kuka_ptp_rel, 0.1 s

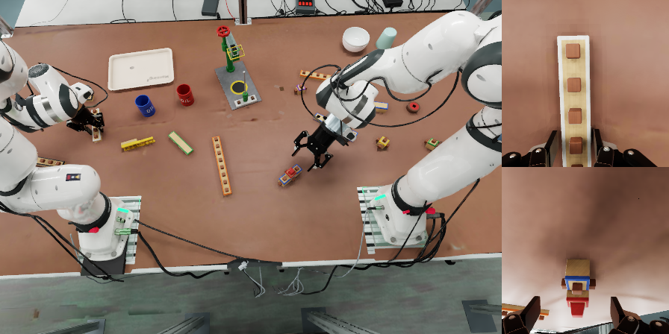R joints 23 5 20 -159 79 136 23, 159 -191 63, -42 56 -71, -80 -61 0, 80. L joints 6 11 9 -156 -6 165 9, 376 637 15, 0 0 -100, 19 -98 0, 44. Camera -257 11 1030, 39 -1 -92, -5 -100 -1

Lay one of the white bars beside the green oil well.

R: GRIP(79.7)
L: GRIP(3.5)
